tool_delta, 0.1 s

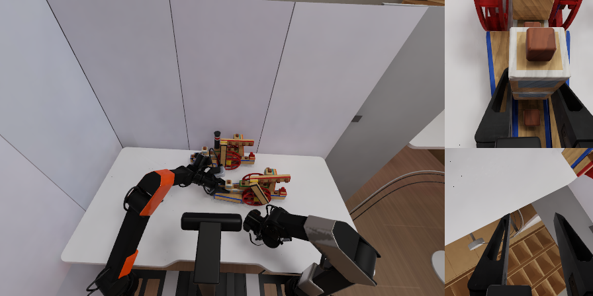R 275 714 303, 53 63 56, -25 -52 82, 40. L 53 744 459, 86 51 -5, -4 -4 -100, 31. Camera 808, 3 72 70, 100 -4 0

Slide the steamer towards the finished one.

R500500500500500500501 L502498501500501502469
